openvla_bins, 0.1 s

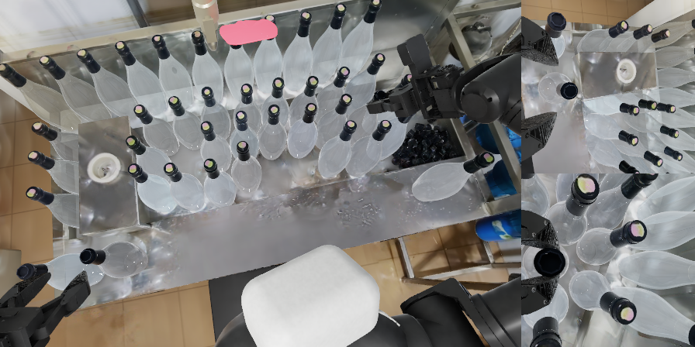R 306 -192 867, -27 -15 95, 85 -51 15, 31. L -349 183 578, -2 -30 95, 100 -4 0, 60. Camera 944, 0 -29 -96

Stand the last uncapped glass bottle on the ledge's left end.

128 128 126 128 128 128 0 128 128 128 128 128 128 164
